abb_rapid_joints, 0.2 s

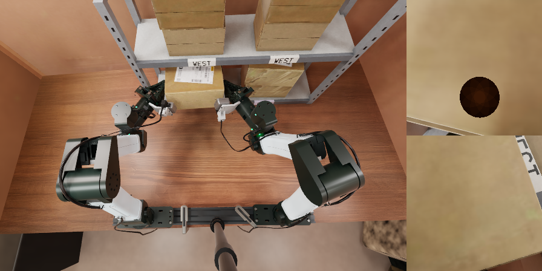R joints 20 106 39 72 -15 -73, 437 -53 221, 82 56 11, 7 -29 95, 0. L joints 2 106 37 74 37 77, 445 163 222, 82 -57 7, -4 -17 -99, 0. Camera 50 10 786, 33 3 -94, -2 -100 -4
T_ROB_R: MoveAbsJ [20.1,105.8,39.1,71.6,-15.1,-73.3], vmax, fine, tool0;
T_ROB_R: g_MoveTo 0.0;
T_ROB_L: MoveAbsJ [2.5,106.1,36.8,73.9,37.4,76.7], vmax, fine, tool0;
T_ROB_L: g_MoveTo 0.0;

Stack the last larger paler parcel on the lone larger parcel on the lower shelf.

T_ROB_R: MoveAbsJ [16.6,112.3,47.5,67.8,-15.5,-77.6], vmax, fine, tool0;
T_ROB_L: MoveAbsJ [-1.5,114.1,46.2,70.9,30.6,79.7], vmax, fine, tool0;
